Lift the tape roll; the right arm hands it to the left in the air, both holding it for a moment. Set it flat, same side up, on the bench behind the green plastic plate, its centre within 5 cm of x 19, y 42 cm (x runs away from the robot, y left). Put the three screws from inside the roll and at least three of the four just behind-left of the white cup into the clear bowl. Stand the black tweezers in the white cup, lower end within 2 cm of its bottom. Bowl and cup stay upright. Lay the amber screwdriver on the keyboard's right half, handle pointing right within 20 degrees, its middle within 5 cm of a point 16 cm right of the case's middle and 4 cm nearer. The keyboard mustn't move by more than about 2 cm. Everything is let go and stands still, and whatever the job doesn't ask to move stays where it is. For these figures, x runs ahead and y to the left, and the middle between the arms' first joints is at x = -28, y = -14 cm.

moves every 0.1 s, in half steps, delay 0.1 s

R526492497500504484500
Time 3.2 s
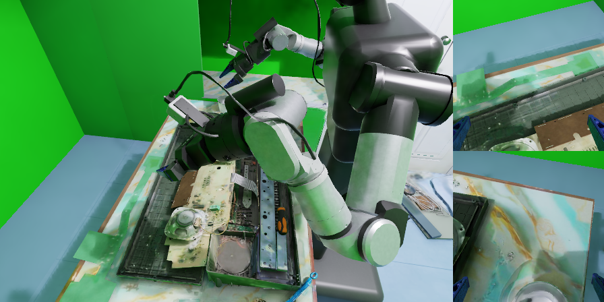C543 R495636512421560490487500599104e612605524 L468602361426556537546501589103e559606314

R554484494501508470500
R575464489503510457500
R595462487504514445500
R597454489506514445500
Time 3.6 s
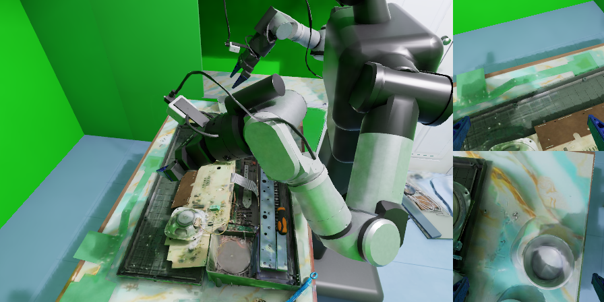C543 R509633510440580495496503600104e606597530 L468602361426556537546501589103e559606314

R599458489503512443500
R580466493503510453500e450396534
R560472497504510463500e467400526
R532488500504506479500
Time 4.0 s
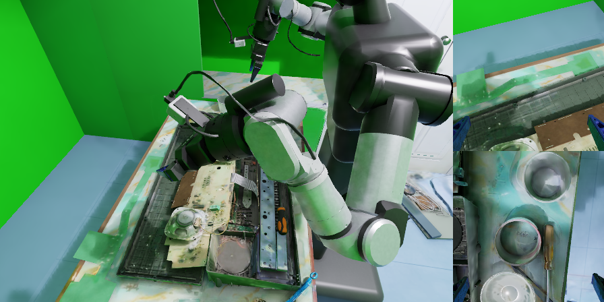C543 R529626508474597500506502600104e594579538 L468602361426556537546501589103e559606314

R506496501
hold
hold
R496526504500500504483
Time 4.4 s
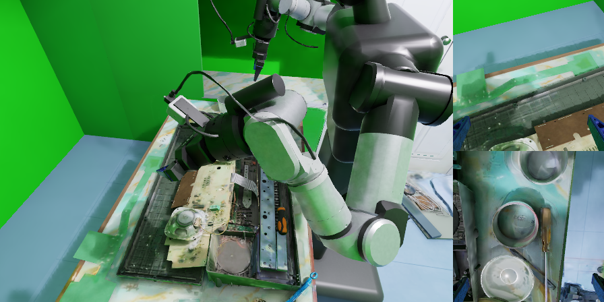C543 R531625507479598501508500600104e592574539 L468602361426556537546501589103e559606314

R493552507501500508483
R493570505499500510470e545504503
R491576507499500512479e546502501
R497582510503498510468
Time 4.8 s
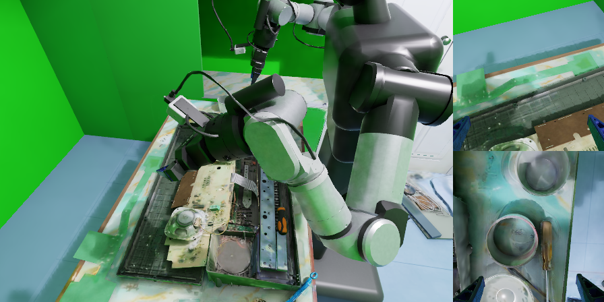C543 R528635509471596502508500600073e598577539 L468602361426556537546501589103e559606314

R496584504501498510478
R496576502499500510472
R496568504499502508483
R500538502498500504491
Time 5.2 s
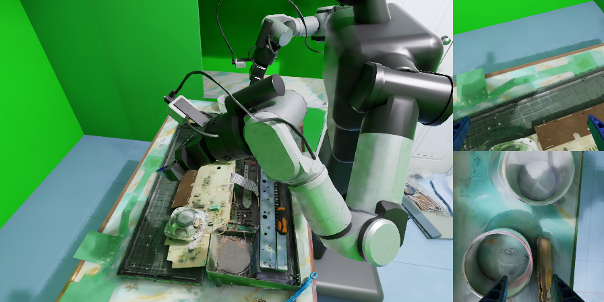C543 R526651511463593503507499600035e605583537 L468602361426556537546501589103e559606314

R504514500
hold
hold
hold
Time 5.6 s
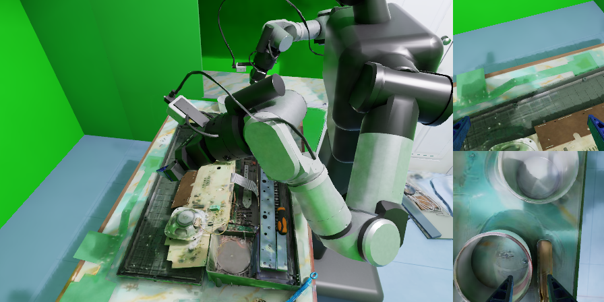C543 R526654511462593503507500600031e607586536 L468602361426556537546501589103e559606314

R500524500
R500546500
R506560497
R504560500
R504536500500500498470
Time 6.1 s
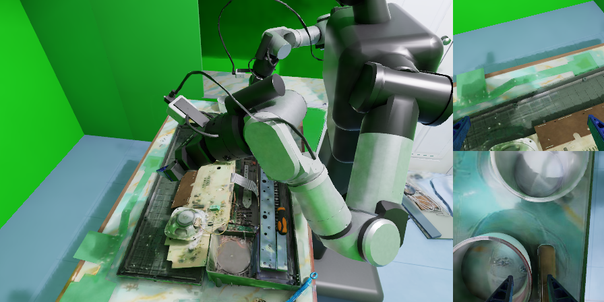C543 R526663511462592503507500600031e608590535 L468602361426556537546501589103e559606314

R504512500500500498470
R500500500500500500484
hold
hold
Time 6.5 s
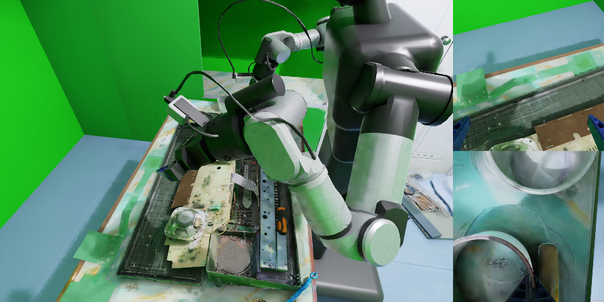C543 R526666511462593503507500600004e608591534 L468602361426556537546501589103e559606315

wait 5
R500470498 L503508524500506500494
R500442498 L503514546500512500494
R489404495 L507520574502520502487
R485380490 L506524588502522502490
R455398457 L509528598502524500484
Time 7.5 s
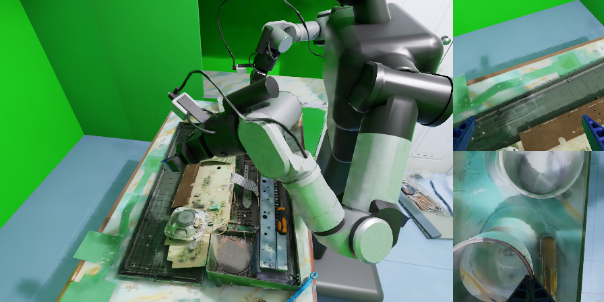C543 R526652510464593502508501600002e604586536 L469606372430556545554501584092e558608317

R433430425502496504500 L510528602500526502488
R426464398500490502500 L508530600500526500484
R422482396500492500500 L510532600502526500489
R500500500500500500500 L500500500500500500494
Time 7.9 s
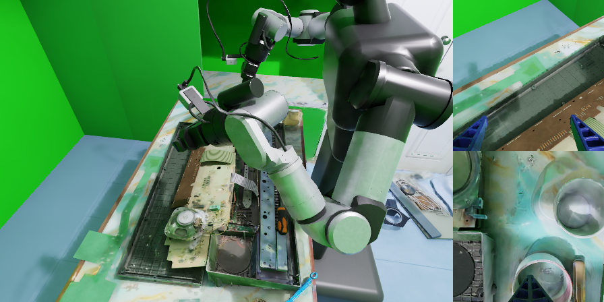C543 R514640494463593502506500600000e585586535 L471612393439555557569501573071e554611323

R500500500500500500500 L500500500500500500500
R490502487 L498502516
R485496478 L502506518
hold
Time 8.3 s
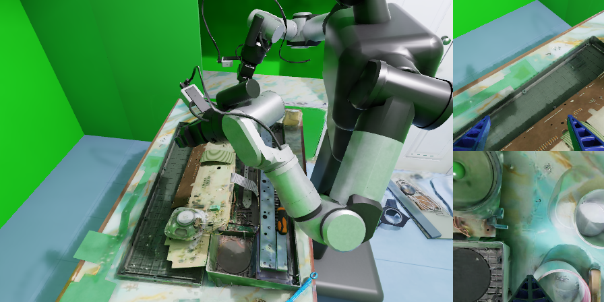C543 R512639491463593501505501600000e580587533 L471613395440555559571501571068e553611324

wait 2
R517516522500500500514
R531530543502502500509
R554548566502504500518
R566560579500504500512e614458529
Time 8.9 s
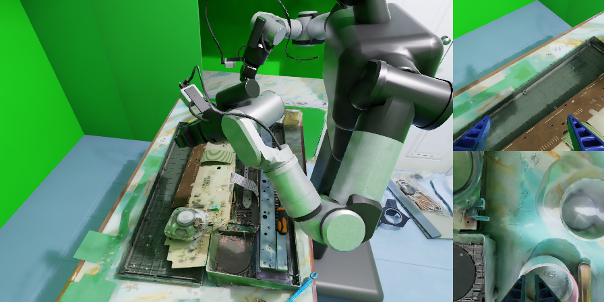C543 R516644497462593502506500600012e587586535 L471613395440555559571501571068e553611324

R561554572502504498516e595458519
R549542557502502498509
R526522529500502500505
R509508511
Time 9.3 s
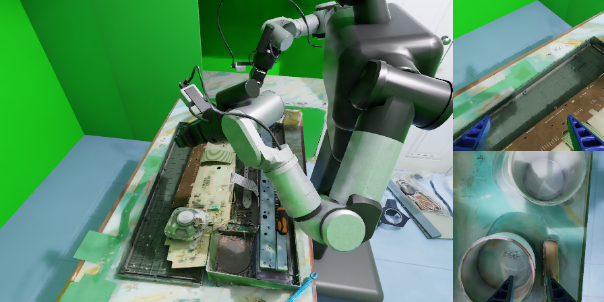C543 R526653510463593503507500600029e605579538 L471613395440555559571501571068e553611324

hold
hold
hold
R500522498
R500546498
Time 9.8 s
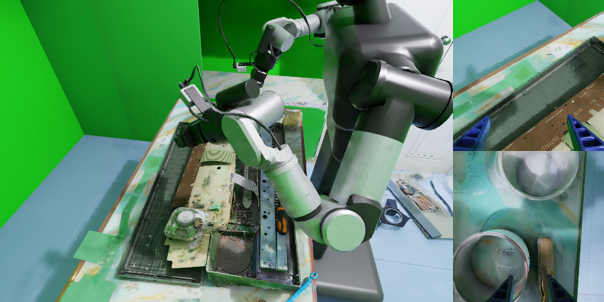C543 R527654511462593504508499600030e606580538 L471613395440555559571501571068e553611324

R506562497
R504562498
R504536498500500498470
R504512498500500498470
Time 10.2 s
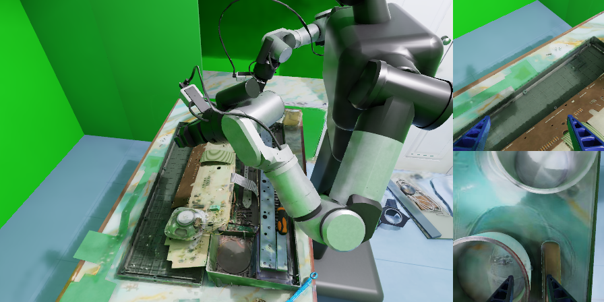C543 R527665510462593503508500600023e607586536 L471613395440555559571501571068e553611324

R498500500500500500484
hold
hold
hold
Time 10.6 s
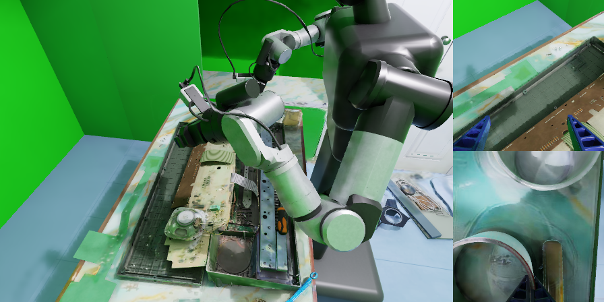C543 R527666510463593503508500600003e606586536 L471613395440555559571501571068e553611324

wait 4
R502470500 L502504514500504500463
R500442500 L503508528500506500463
R490404497 L504510534500508500478
R487382489 L504510534502508500500
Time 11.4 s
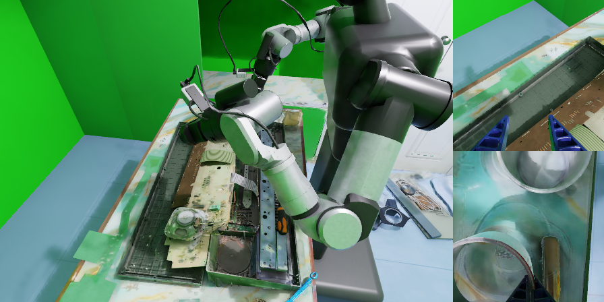C543 R527658510464593503509500600003e604583537 L471614399442555560573501569034e552612326

R457400457502496504497 L503514542502512500500
R433430427502494504497 L504518554500514500500
R422462402500492502497 L507518560502514500500
R418482401500494502497 L507518560502516500500
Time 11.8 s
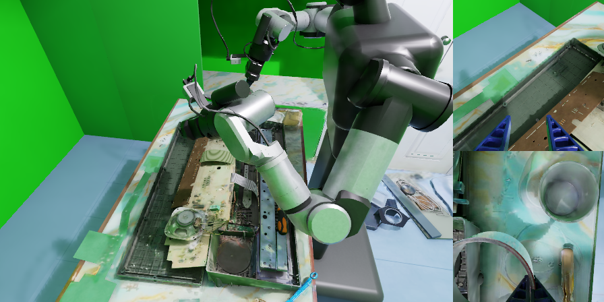C543 R518640499463593503507499600003e589580537 L472617409447554566578501562033e549613330

R418490397 L504520556500514498500
R418490399500494500497e378502436 L505518558500514498500
R418490401500494500497e387482432 L505516558502514500500
R419490405502496502497 L507518558502514500500
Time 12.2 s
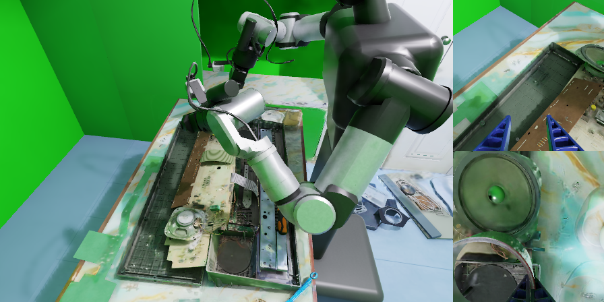C543 R501638477463593501503500600003e563586524 L473620421455554571585500553033e546614335

R418490403502496502497 L506516548500512500500
R420492403 L504512536500510500500
R435492423500498500497e437464429 L502510532502508500500
R449494439e456460447 L504510532502508498500
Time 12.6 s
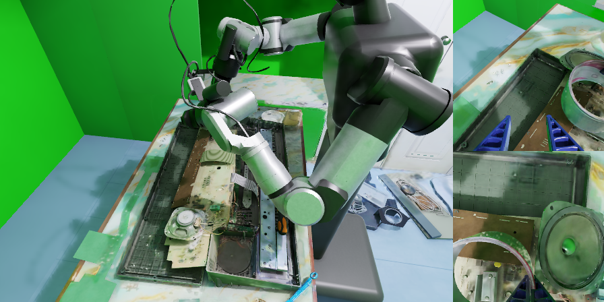C543 R485637457463593500500500600003e545584507 L474623430461553575589501546033e543615340

R469496473 L504506520
R491500493 L501502506
R498500504
hold
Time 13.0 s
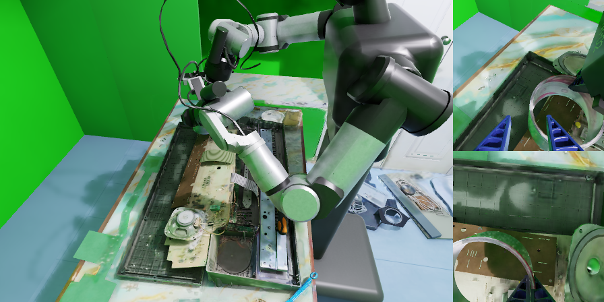C543 R480636451463593500500500600003e540580501 L474624433463553576590500544033e542615342

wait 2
L497512510
L492524519
L489534523
L487536526
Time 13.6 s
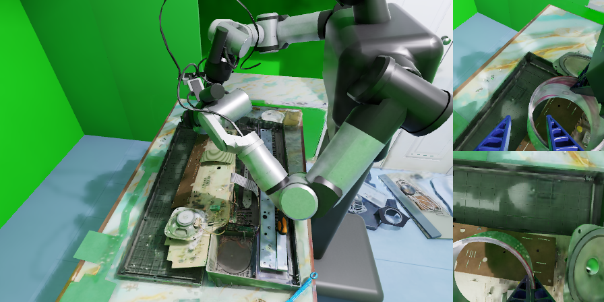C543 R480636451463593500500500600003e540580501 L473627436463553577590500543033e542616344

L489536525
L491534523
L493520513500500500467
L498506502498500500467
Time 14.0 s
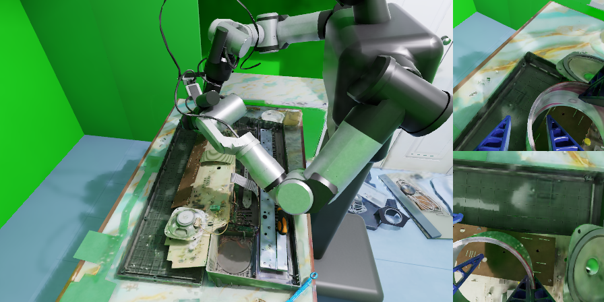C543 R480636451463593500500500600003e540580501 L471634441463553577590500543026e542617348

L500500498498500500482
L498500498500500500494
L498500498500500500494
L498500496500498500494
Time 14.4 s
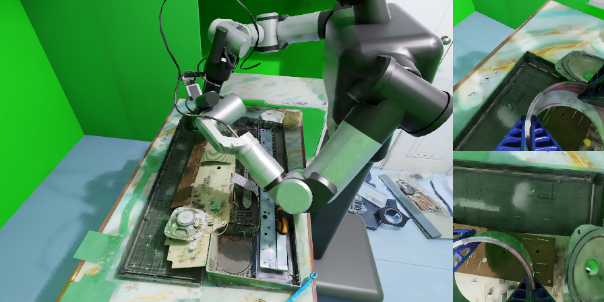C543 R480636451462593500500500600003e540580501 L471634441464553577590500543007e542617348

hold
hold
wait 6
R502500500500498500523
R502500500500498500523
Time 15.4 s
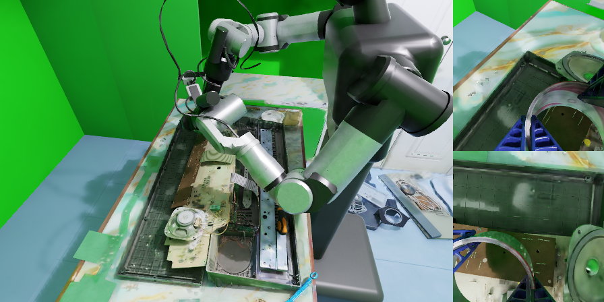C543 R480636451462593500499500600006e540579501 L471634441463553576590500543007e542617348

R500498502500500500516
R498496500e497478506 L504502504
R505470507e498460514 L504502504
R510446519 L504500504
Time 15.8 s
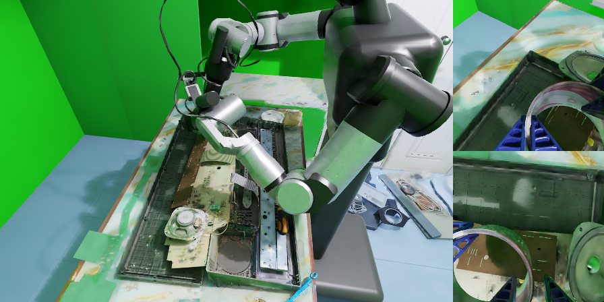C543 R481635451463593500499500600025e541577503 L470634441463553576590500544007e543617348

R538464550502502496500 L499500470500494500494
R566490579499504490500 L493500436500486500494
R580516595500504486505e560482588 L484500397500476502494
R579526594500504486505e568478583 L482498379500472502494
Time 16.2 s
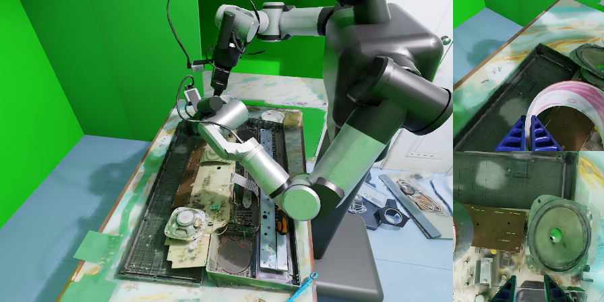C543 R491630464468595501502500600026e547573513 L469635432458553573586499550007e546618343

R581534595500504484506 L481498371498470500494
R581534595498504484500 L481496371498470500494
R579530594498504486500 L483496371500470502494
R579530594500506486500 L483498371500470502494
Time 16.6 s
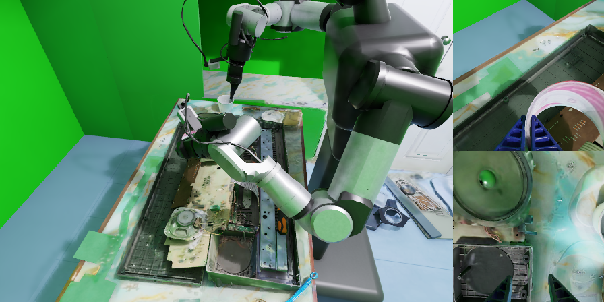C543 R508636484479598501505500600033e562569529 L465635405443553562574499568007e557619332

R579536592500506484505 L481498371500470500494
R577542588498504484505 L481496371500470500494
R563552573499502488500 L483496371498470502494
R551558561499502490500 L483498371498470502494
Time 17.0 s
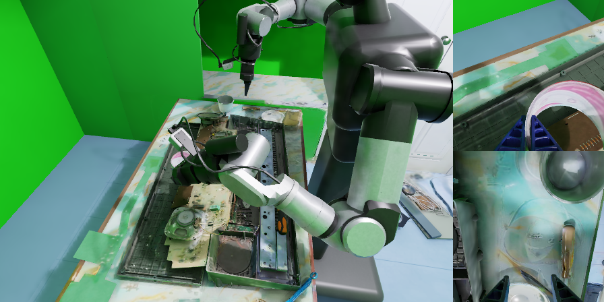C543 R523644503490600501507500600037e578565537 L462635379431553548557499582007e567617324

R542568550499500488500 L481498371500470500494
R538576546501500488500 L481500367500470500494
R530572535501500492500 L483500367500470500494
R526564529499500492500 L483500369500468500494
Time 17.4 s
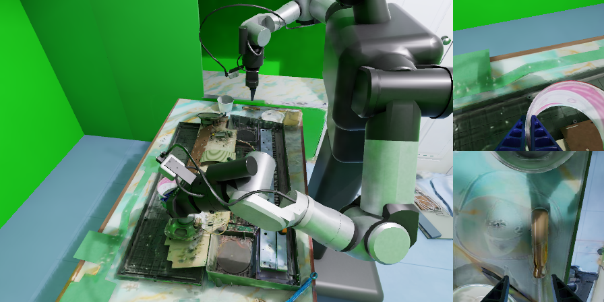C543 R532658513498600501507499600037e584566539 L458634352422553532538500592007e573616320

R514534515 L483498369500468500494
R505510506 L483500369498470500494
L485508367498468500494
L485516371500468500494
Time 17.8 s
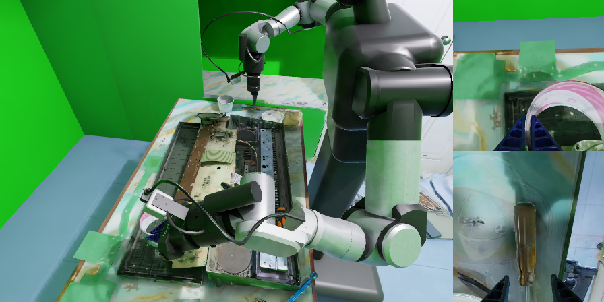C543 R534664516501600500507499600037e585569539 L454635325416553514516500599007e574614318

L489526385500472500494
L490534398500474500494
L494552414500474500494
L495564424500476500494
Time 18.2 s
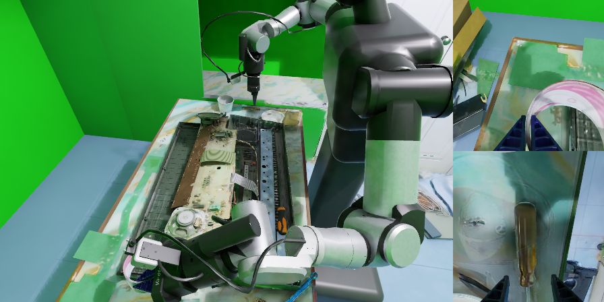C543 R534664516501600500507500600037e585569539 L452641302415553496496501600007e573614318

L499562438502480500494
L498552448502482500494
L499528472500490500494
L499506492
